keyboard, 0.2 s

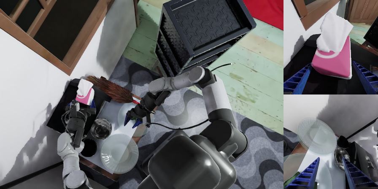R -74 1209 2, -55 40 -73, -75 -62 23, 59. L -341 1209 154, 6 50 86, 100 0 -7, 103. Camera 1362, 0 99 15, 100 0 0

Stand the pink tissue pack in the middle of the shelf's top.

R> a3 r25 w15 k7 e7 l6 z15
